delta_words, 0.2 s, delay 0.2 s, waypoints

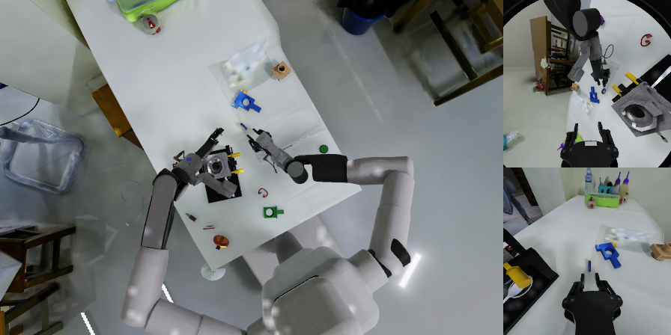R -5 1265 201, -62 50 60, 70 0 72, 26. L -120 1057 157, 40 68 61, -43 73 -53, 50. Camera 1318, -1 100 5, 100 1 0

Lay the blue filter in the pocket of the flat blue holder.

R right 1 down 6 away 3 tipaway 0 open 1 L left 1 away 3 tipaway 1 ccw 1 tipright 1
